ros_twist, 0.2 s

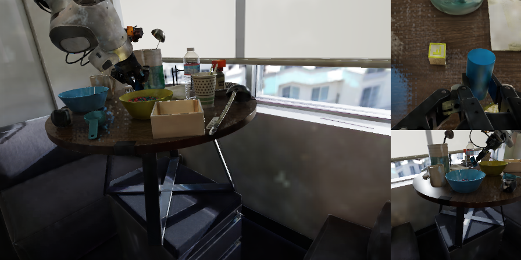R 631 37 81, 59 33 -74, 52 -85 3, 29. Camera 74 -625 235, 74 55 -38, 58 -82 -6

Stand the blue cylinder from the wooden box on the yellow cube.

twist: {linear: {x: -0.001, y: 0.002, z: -0.013}, angular: {x: 0.00, y: 0.01, z: -0.03}}
gripper: {position: 0.000}
